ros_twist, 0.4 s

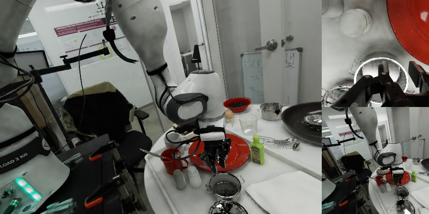R 505 -111 72, -4 0 -100, 99 12 -3, 37. Camera 246 -479 507, 29 89 -34, 88 -39 -28

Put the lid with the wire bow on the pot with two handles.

twist: {linear: {x: -0.086, y: -0.112, z: 0.021}, angular: {x: 0.00, y: -0.01, z: 0.00}}
gripper: {position: 0.037}
